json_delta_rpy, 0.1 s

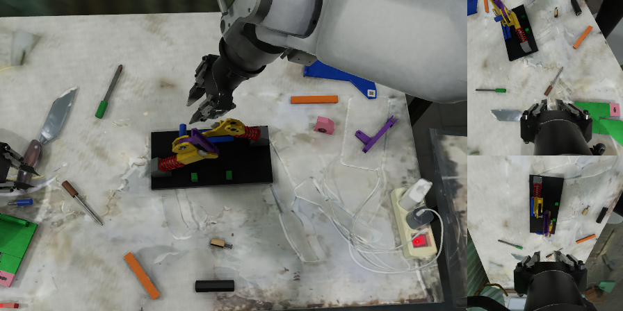R 482 46 251, -3 47 -88, -99 -11 -2, 32. L 422 357 108, 8 -32 -94, -95 27 -17, 20. Camera 119 -7 996, 35 -2 -94, -5 -100 0

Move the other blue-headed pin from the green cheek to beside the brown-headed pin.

{"left": {"position": {"x": -3.1, "y": 14.4, "z": -9.9}, "rotation": {"roll": 1.7, "pitch": 2.2, "yaw": 4.2}}}
